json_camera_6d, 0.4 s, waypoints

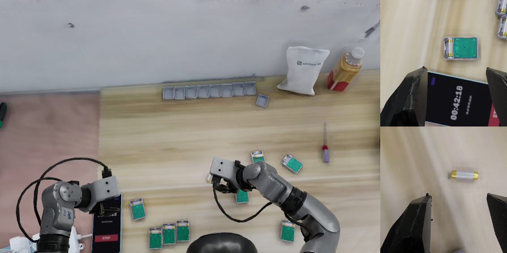R 82 152 1004, -54 19 82, 28 -88 39, 45. L -193 190 915, 55 21 81, 26 88 -40, 50. Camera 1021, -1 -40 -92
{"right": {"position": [0.082, 0.152, 1.004], "rotation": [-0.795, -0.442, -0.416, 0.283, -0.876, 0.391], "gripper": 0.045}, "left": {"position": [-0.193, 0.190, 0.915], "rotation": [0.794, -0.431, -0.428, 0.261, 0.878, -0.401], "gripper": 0.050}}

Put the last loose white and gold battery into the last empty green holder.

{"right": {"position": [0.060, 0.150, 1.036], "rotation": [-0.783, -0.494, -0.378, 0.357, -0.855, 0.377], "gripper": 0.046}, "left": {"position": [-0.193, 0.190, 0.915], "rotation": [0.794, -0.431, -0.428, 0.261, 0.878, -0.402], "gripper": 0.050}}
